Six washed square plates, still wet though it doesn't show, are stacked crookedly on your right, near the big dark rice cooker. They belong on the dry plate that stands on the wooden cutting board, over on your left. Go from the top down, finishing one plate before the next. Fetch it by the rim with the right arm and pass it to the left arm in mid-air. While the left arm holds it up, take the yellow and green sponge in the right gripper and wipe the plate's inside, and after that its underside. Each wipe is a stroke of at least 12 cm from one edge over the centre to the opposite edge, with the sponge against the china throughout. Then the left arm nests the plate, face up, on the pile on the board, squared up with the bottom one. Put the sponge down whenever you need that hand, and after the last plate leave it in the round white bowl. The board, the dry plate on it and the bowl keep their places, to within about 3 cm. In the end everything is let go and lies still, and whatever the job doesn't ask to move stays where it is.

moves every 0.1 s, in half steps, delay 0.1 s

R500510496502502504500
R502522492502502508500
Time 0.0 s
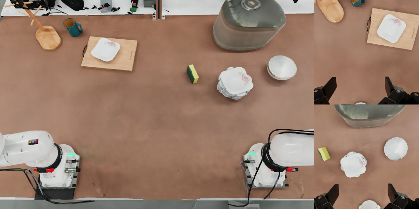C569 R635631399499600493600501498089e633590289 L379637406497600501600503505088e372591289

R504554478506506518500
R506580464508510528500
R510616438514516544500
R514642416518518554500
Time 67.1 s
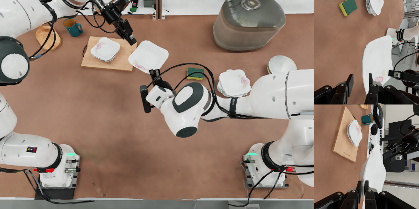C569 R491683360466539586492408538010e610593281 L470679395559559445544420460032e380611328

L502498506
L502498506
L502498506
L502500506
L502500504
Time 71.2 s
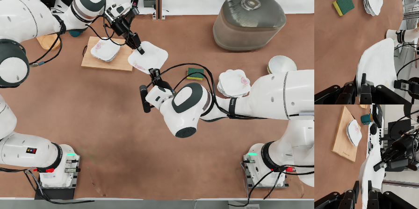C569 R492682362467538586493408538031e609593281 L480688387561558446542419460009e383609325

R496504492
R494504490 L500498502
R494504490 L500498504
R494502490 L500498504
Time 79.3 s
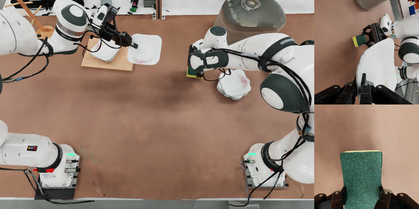C569 R558746397488599502516500599054e600606308 L473687396582555486548420465009e378596305

R478310408514500588490
R490352422512500568490
R490350414512500560490 L510502496
R476344406510502558490 L522502494
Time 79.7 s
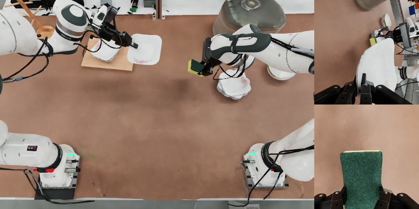C569 R555722386450586508516500599054e619593294 L473687396582555486548420465009e378596305

R460326396508500550490 L560502490
R456310388506498540490 L592502488
R454300386504498528490 L638502487
R454296386500500518490 L672504487
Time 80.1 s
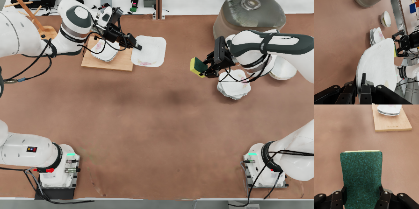C569 R549699372433573511516499599054e636590276 L482686392581557485549421464009e381597306

R450322400498500508490 L674508493
R444348416 L664512501500498494491
R440394446 L622516513500498494491
R436430470 L586516522500496494491
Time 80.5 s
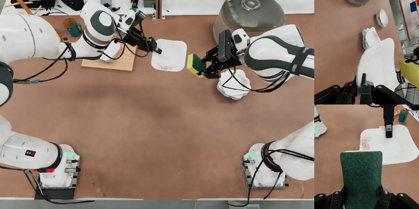C569 R540673358429569512515498599054e648592258 L506685386581557485549421463009e386599308

R446464494494502496490 L548514528
R450480512494502496490 L526512528
R464486520496502496490 L516508526
R470490524496502496490 L514508522
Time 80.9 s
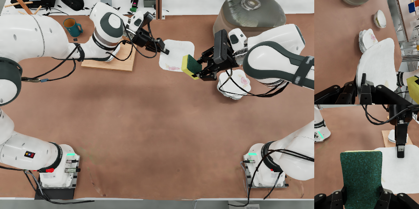C569 R535670354429569512514498599054e649593255 L510686387582556486548420464009e389601311

R474492524494504496490 L514508520
R476490524496504496490 L514508520
R478490522496504496490 L512508516
R478488522496504496490 L510506512
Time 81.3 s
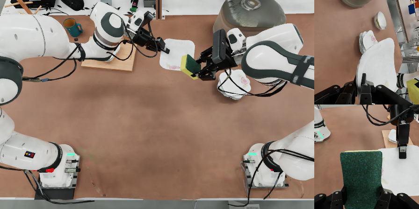C569 R534670355429570512515499599054e647592256 L511687388582556487548420464009e389602313

R480490520 L504504508
R484492516 L500500504
R490496508
L496498498
